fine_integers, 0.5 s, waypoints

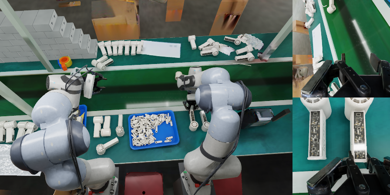R 424 -343 22, -55 1 -84, 4 100 -1, 26. L 543 254 279, 40 -66 -64, -65 28 -70, 56. Camera -134 19 1192, 52 -3 -86, -6 -100 -1
42361,-34320,2151,-528,-25597,-30,2595,54310,25362,27855,-13037,24695,-13110,5551

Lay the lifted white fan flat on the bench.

41036,-35016,2333,-51,-25493,-1,0,54566,25477,27854,-13027,24692,-13110,5570
